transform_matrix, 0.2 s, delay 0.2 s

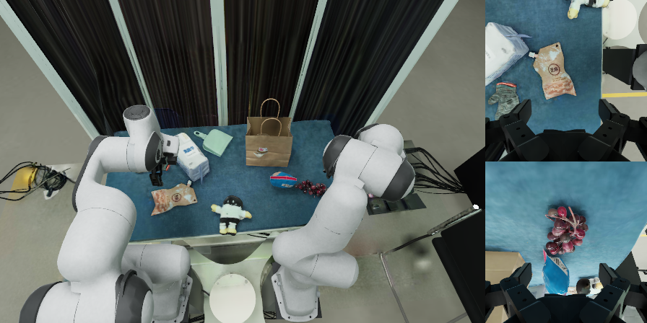R 393 -429 101, 2 70 -71, -100 1 -1, 85. L 324 250 309, -1 2 -100, -100 1 2, 85. Camera -191 -11 1220, 52 -3 -85, -3 -100 2
right matrix: -0.005 -1.000 0.015 0.393 -0.711 0.015 0.703 -0.429 -0.703 -0.007 -0.711 0.101; gripper: 0.085
left matrix: -0.008 -1.000 -0.015 0.324 -1.000 0.008 0.017 0.250 -0.017 0.015 -1.000 0.309; gripper: 0.085

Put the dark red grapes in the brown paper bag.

right matrix: -0.007 -1.000 0.010 0.393 -0.516 0.012 0.857 -0.429 -0.857 0.001 -0.516 0.048
